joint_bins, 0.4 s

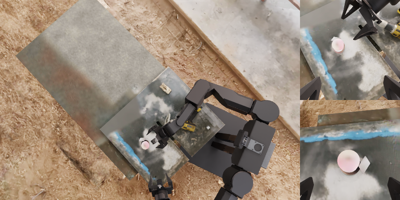R joints -74 0 78 -81 -69 -17 50, 492 215 173, 37 67 -65, 88 -48 0, 95. L joints 98 -83 -79 95 109 -39 -69, 385 366 325, 41 -58 -71, -81 -58 0, 79. Camera 544 123 1492, 5 -10 -99, -90 -43 -1

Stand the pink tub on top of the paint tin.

128 129 128 127 128 128 128 245 128 128 128 128 128 128 128 205
